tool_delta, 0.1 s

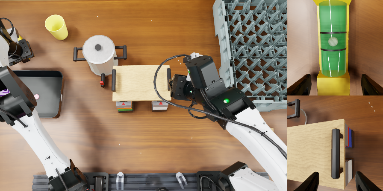R 100 707 264, -34 80 50, 92 38 2, 44. L -487 880 444, -10 97 23, 91 -1 42, 57. Camera 898, -1 95 30, 100 1 0

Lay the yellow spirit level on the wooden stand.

R500500500500500500501 L504498500501502498501
